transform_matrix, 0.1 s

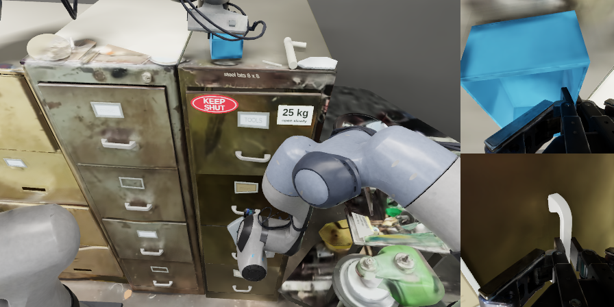R 514 4 871, 90 5 -43, -43 16 -89, 13. L 653 128 1511, 57 14 -81, -12 99 9, 4. Camera -192 37 1828, 74 3 -67, 4 -100 0
right matrix: -0.029 -0.435 0.900 0.514 -0.986 0.161 0.047 0.004 -0.165 -0.886 -0.433 0.871; gripper: 0.013
left matrix: -0.810 -0.118 0.574 0.653 -0.045 0.989 0.141 0.128 -0.584 0.088 -0.807 1.511; gripper: 0.004

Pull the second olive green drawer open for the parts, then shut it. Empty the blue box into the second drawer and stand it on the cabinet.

right matrix: -0.018 -0.417 0.909 0.516 -0.986 0.158 0.054 0.003 -0.166 -0.895 -0.414 0.874; gripper: 0.043
left matrix: -0.819 -0.119 0.561 0.663 -0.062 0.991 0.120 0.132 -0.571 0.064 -0.819 1.504; gripper: 0.036
